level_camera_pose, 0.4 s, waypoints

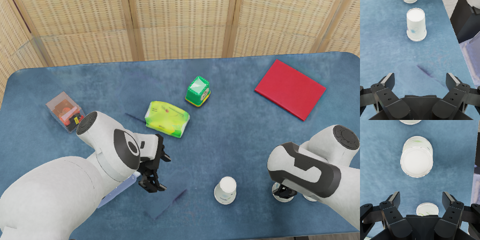R 299 1005 356, -24 97 3, -13 0 -99, 70. L -46 968 364, 54 84 -7, -13 0 -99, 85. Camera 1121, 0 87 49, 100 0 0
R575751339476597503487500401070 L488742341554584493487500401085

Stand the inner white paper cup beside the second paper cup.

R539753338476597503487500401070
